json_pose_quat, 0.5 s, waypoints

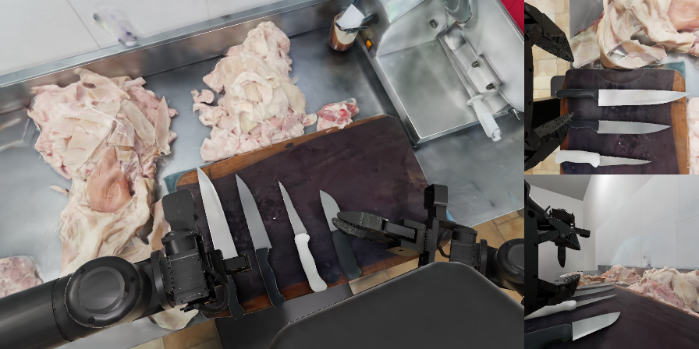R 240 -125 160, 56 83 -1, -1 -1 -100, 52. L 213 144 120, -1 0 -100, -2 -100 0, 95. Camera 169 56 807, 31 -10 -95, -31 -95 0
{"right": {"position": [0.240, -0.125, 0.160], "rotation": [0.672, -0.679, 0.212, -0.205], "gripper": 0.052}, "left": {"position": [0.213, 0.144, 0.120], "rotation": [0.001, 1.000, -0.009, -0.005], "gripper": 0.095}}

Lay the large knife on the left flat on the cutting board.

{"right": {"position": [0.239, -0.125, 0.159], "rotation": [0.673, -0.678, 0.214, -0.203]}, "left": {"position": [0.227, 0.168, 0.169], "rotation": [0.003, 1.000, -0.009, 0.002], "gripper": 0.094}}
